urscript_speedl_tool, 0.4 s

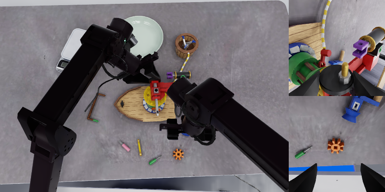R 126 626 77, -2 97 -23, 100 2 -3, 55. L 28 612 263, 71 68 -19, 70 -72 6, 39. Camera 748, 0 95 32, 100 0 0

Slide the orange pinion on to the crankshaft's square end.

speedl(in_tool([-0.061, -0.024, 0.120, -0.15, 0.06, -0.53]), a=5) # right
rq_move(93) # right
speedl(in_tool([0.000, 0.000, 0.000, 0.00, 0.00, 0.00]), a=5) # left
rq_move(255) # left
